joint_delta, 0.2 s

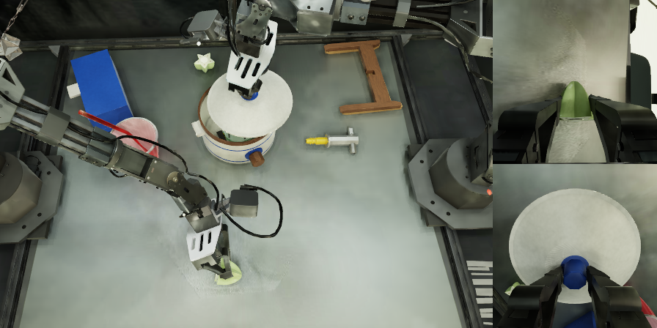R joints -18 16 -10 -2 77 5, 140 -30 178, 5 13 -99, -94 35 0, 24. L joints -9 20 26 -69 29 42, -164 20 33, -51 -44 -74, -82 -2 57, 27. Camera -317 -14 778, 44 -1 -90, -3 -100 0

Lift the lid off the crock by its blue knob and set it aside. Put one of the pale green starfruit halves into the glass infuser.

R528420602492470536476 L503473494538509457473
